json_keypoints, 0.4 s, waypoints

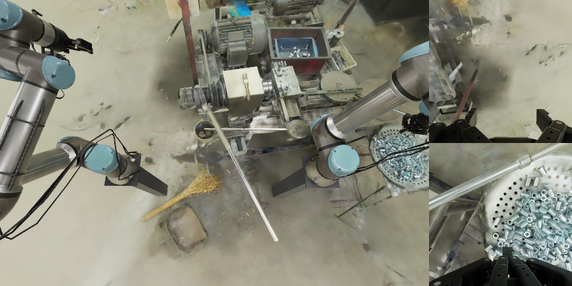R 208 -931 831, -4 7 -100, -78 -63 -1, 1. L 376 550 1204, 46 0 -89, 2 100 1, 88. Camera -237 12 1846, 34 2 -94, 1 -100 -2
{"right": {"points": [212.3, -939.0, 951.0, 216.0, -924.5, 831.5, 199.9, -937.4, 831.2]}, "left": {"points": [321.0, 550.1, 1310.4, 377.5, 604.0, 1204.5, 375.4, 496.5, 1203.3]}}

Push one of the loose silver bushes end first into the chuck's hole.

{"right": {"points": [118.9, -950.0, 952.2, 118.1, -937.6, 832.4, 111.4, -956.8, 832.2]}}
